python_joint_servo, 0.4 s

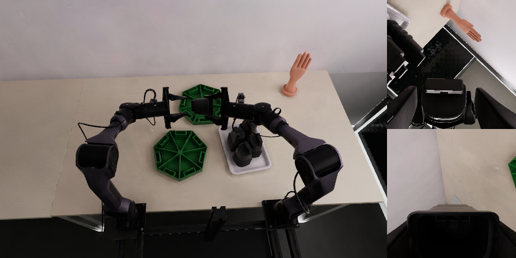R joints 23 97 -61 89 36 16, 363 -18 256, 43 81 -40, -65 -3 -76, 74. L joints -8 99 -62 -88 60 -9, 377 80 244, 31 -91 -26, 66 1 76, 62. Camera -178 41 1010, 50 0 -86, -1 -100 -1
right.servo_j([0.400, 1.699, -1.064, 1.560, 0.637, 0.288])
right.gripper.move(0.074)
left.servo_j([-0.135, 1.734, -1.082, -1.543, 1.051, -0.164])
left.gripper.move(0.062)

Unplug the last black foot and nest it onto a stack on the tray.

right.gripper.move(0.057)
left.servo_j([-0.215, 1.779, -1.115, -1.596, 0.971, -0.141])
